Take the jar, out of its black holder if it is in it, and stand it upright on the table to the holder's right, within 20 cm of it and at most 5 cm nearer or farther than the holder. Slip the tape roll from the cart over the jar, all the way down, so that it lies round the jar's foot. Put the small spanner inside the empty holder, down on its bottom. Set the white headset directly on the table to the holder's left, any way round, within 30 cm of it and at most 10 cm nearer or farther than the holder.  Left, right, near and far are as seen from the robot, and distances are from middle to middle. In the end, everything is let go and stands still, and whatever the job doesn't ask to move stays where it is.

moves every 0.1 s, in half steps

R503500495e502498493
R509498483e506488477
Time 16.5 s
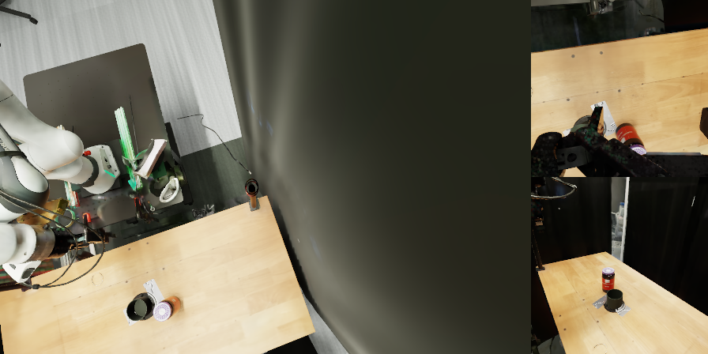C576 R371719254520598503596479520087e303648357

R521498460501498502500e515478452
R536500433501498504500e525464417
R550506403502498508500e540454377
R564516374505498509500e554450341
R577532353505498511500e569454314
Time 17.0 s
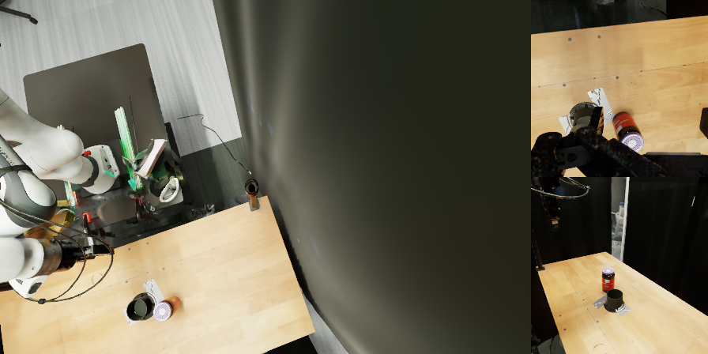C576 R377720243519598501596481523087e307644345

R586550336506500513500e586466294
R596572327505500515500e599484282
R601592323505500515500e609506281
R602612327503500516500e615528285
R600626334501500516500e619550299
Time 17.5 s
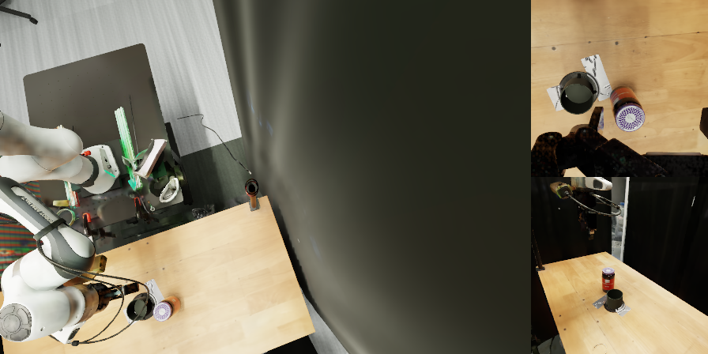C576 R393734215512599502596488524087e322642313

R593634344499498517500e618568316
R585636361497498518500e612580339
R576630379496498516500e602584362
R565614399496500514500e587582388
R552590417495500512500e570572414
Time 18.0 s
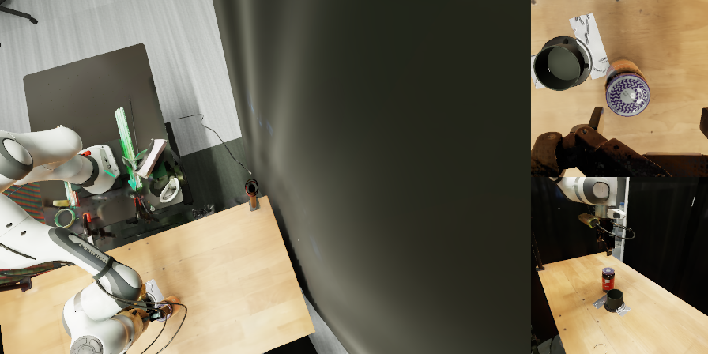C576 R406760196503600502596496527087e339653288

R535558437495502510500e552554443
R522526456495502506500e531534465
R513504467495502504500
R507494475
R502492480
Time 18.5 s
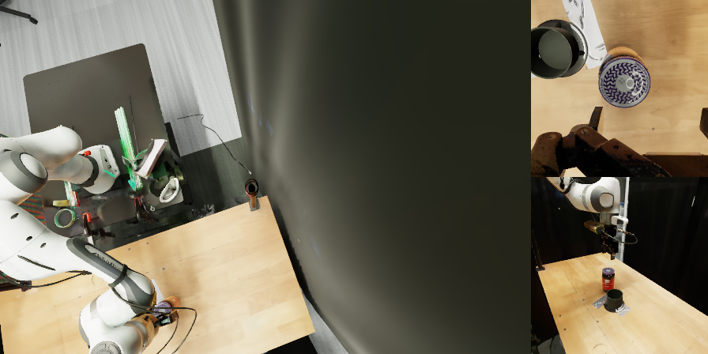C576 R409766191501600501596499528087e344658282

R502496485
R502498487
R501500489
R502500493
R501502496
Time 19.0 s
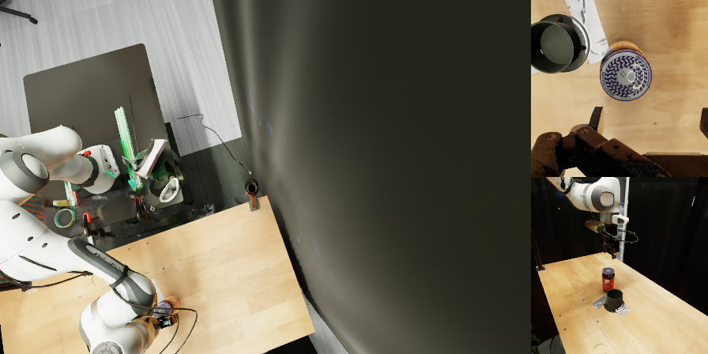C576 R409765189500600499596500527087e344659281

hold
hold
hold
R497498503
R497498505
R499498502
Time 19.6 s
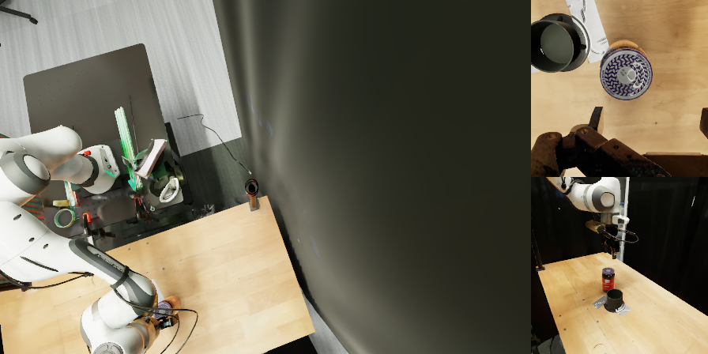C576 R409766189500600500596500527087e345659281

hold
hold
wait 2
R490524507
R479550513
R469578516
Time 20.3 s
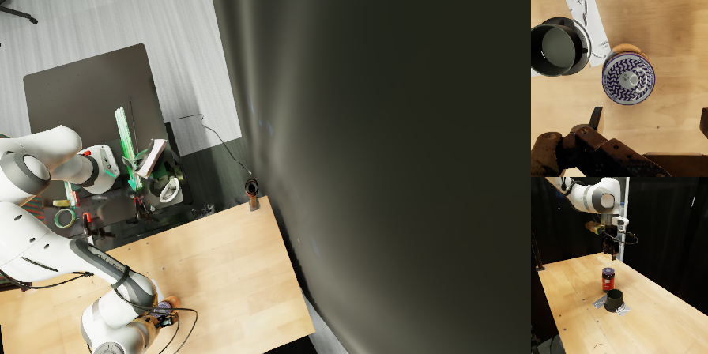C576 R408768190499600501596501526087e345659281

R467596514
R474580510
R481576508
R489574503
R492572500
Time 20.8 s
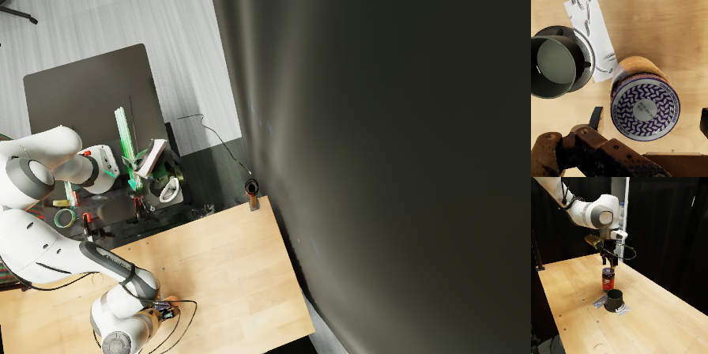C576 R404783192498600501597502526087e346662278

R495570497
R495560497
R496548495
R496536495
R496528495
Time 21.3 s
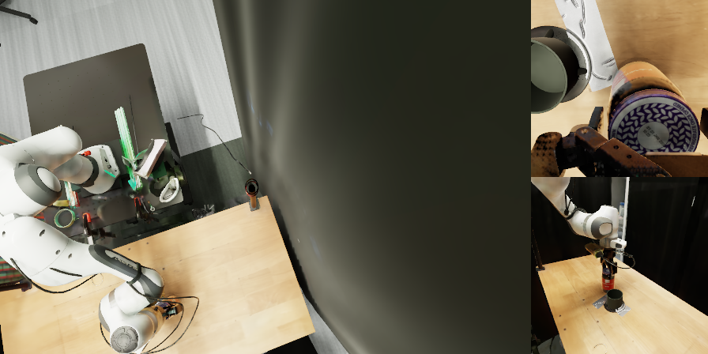C576 R404792193498600501597502526087e348665275

R496522495
R497518497
R497516497
R497514497
R497510497
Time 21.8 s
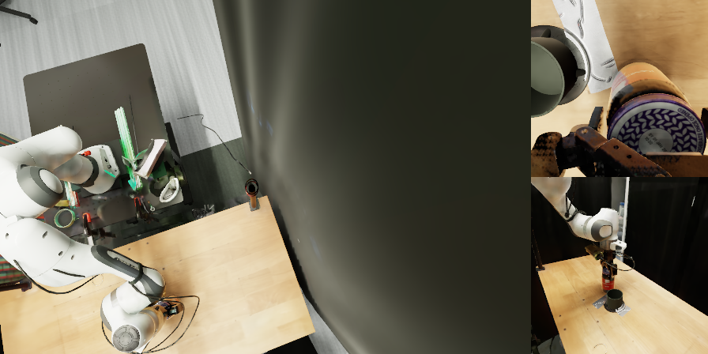C576 R404794193498600501597502526087e349666275

R497508497
R497508497499498496465
R497506497499498496465
R497506497499498496468
R498504501499498496477
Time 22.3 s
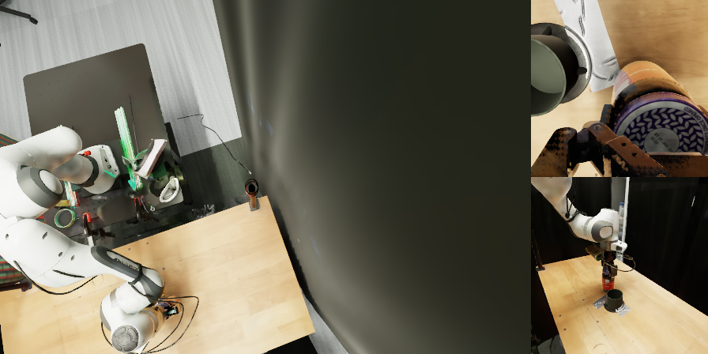C576 R404795192499600501597501526072e348666274

R501504502499498496480
R501504502499498498480
R499504504499498498480
R499504504
R499504504
